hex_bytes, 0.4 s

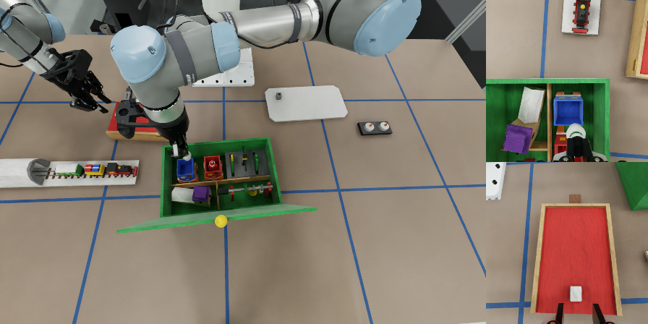R -436 598 473, 34 94 0, -1 0 -100, 37. L -138 530 279, 1 100 0, -11 0 99, 14. Camera 707, 4 91 42, 100 -5 0

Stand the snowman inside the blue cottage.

8008008008008008009168317E1842800800800FFF
